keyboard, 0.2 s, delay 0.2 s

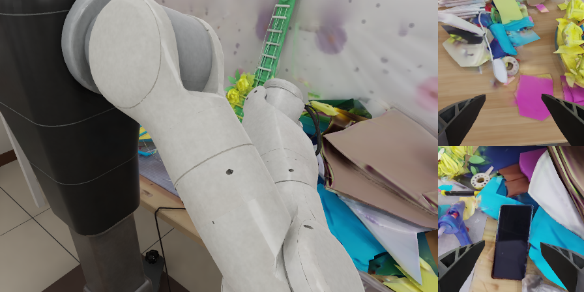R 153 478 611, 25 87 43, 87 0 -49, 80. L -524 470 1061, 26 93 27, 72 1 -70, 80. Camera 579, 0 54 84, 100 0 0

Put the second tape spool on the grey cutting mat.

R> d1 f12 w5 i1 e2 L> d3 f5 w6 e6 j1
